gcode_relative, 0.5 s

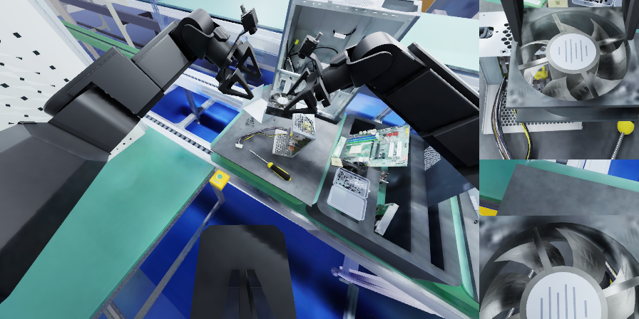R 550 -120 241, 19 66 -72, 96 -29 -1, 69. L 587 -16 270, -21 -78 -59, -96 27 -2, 99. Base. Camera 218 24 485, 51 -1 -86, 0 -100 0

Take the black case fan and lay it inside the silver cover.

T1 G91 G1 X0.0 Y0.0 Z0.0 A0.0 B0.0 C0.0 S56.8
T2 G91 G1 X-16.8 Y-45.0 Z-38.5 A-0.3 B0.5 C0.1 S99.3
